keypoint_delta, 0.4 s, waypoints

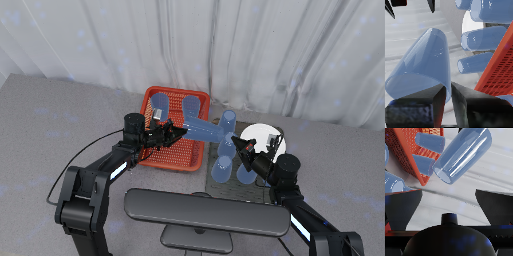R 158 791 390, -61 22 76, -33 -94 1, 81. L -5 817 450, 88 29 38, -30 95 -4, 6. Camera 1048, 2 87 50, 100 -2 0

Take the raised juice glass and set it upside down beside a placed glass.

R499493502470468505524448504 L515510481523426491507436489
